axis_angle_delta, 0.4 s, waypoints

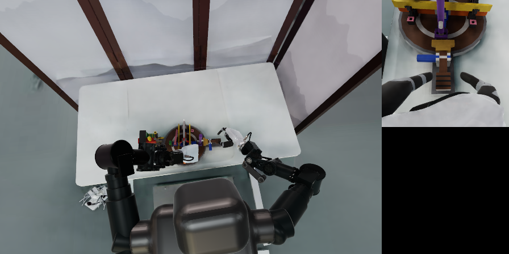R 413 -139 79, 4 73 -68, 100 -3 2, 37, tips -32 127 185, -37 179 193, -34 130 137, -57 133 135, -75 133 133. L 322 29 108, 8 27 -96, -13 -95 -28, 7, tips 45 134 179, 51 159 186, 48 129 136, 70 130 131, 89 132 128. Camera 40 19 1244, 36 -2 -93, -8 -100 -2

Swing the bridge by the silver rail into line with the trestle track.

right position: 0.0 0.0 0.0; rotation: 0.58 0.33 0.75 0.1; gripper: 4.1; thumb: 0.0 0.1 0.0; index: 0.0 -0.1 0.0
left position: 0.7 3.6 -0.1; rotation: 0.29 0.96 0.07 0.3; gripper: 0.5; thumb: 0.0 0.0 0.0; index: 0.0 0.0 0.0; ring: 0.0 0.0 0.0
